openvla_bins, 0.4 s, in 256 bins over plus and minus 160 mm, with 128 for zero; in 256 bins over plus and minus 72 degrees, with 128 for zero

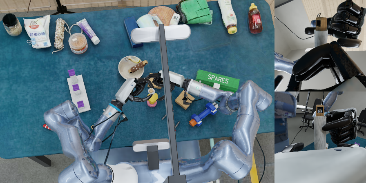R 59 2 1387, -78 62 -7, -62 -77 10, 76, tips -10 80 132, -22 141 146, -25 79 89, -39 79 74, -58 82 68. L 58 0 1344, 99 10 -12, 11 -99 7, 23, tips 3 97 119, 24 116 143, 24 77 86, 39 75 74, 56 75 66. Camera 1474, 0 -35 -94

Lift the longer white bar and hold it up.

129 126 128 128 128 128 211 128 128 128 128 128 128 128 128 128 128 128 128 128 128 128 128 128 128 128 128 128 0 128 128 128 128 128 128 128 128 128 128 128 128 128 128 128
